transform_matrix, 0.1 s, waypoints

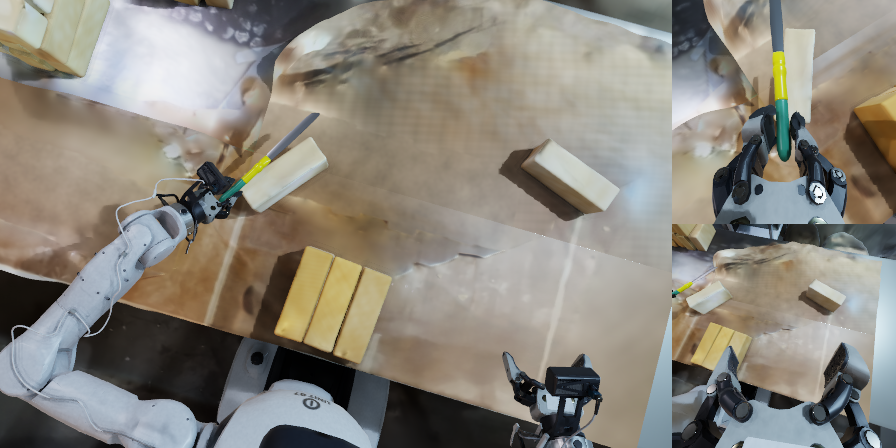R 354 -352 476, 80 21 -57, 25 -97 -1, 120. L 496 316 173, 64 -42 -64, -55 -84 0, 18. Camera 412 31 1331, 6 2 -100, 28 -96 0
right matrix: 0.553 0.250 0.795 0.354 0.133 -0.968 0.211 -0.352 0.823 -0.011 -0.569 0.476; gripper: 0.120
left matrix: 0.534 -0.547 0.645 0.496 -0.347 -0.837 -0.423 0.316 0.771 0.002 -0.637 0.173; gripper: 0.018

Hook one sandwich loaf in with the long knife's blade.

left matrix: 0.556 -0.490 0.671 0.514 -0.309 -0.871 -0.381 0.262 0.772 0.004 -0.636 0.174; gripper: 0.000
